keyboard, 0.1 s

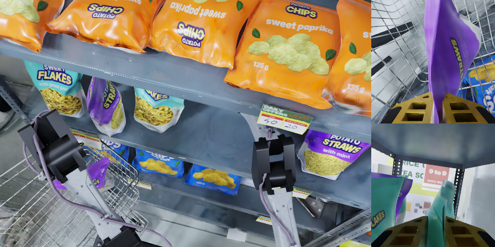R 12 807 637, -91 -35 23, 31 -17 94, 11. L -342 1160 403, 13 98 -15, -43 19 89, 4. Camera 1059, 0 89 45, 100 0 0

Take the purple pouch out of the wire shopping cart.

R> r1 s1 x10 L> x4
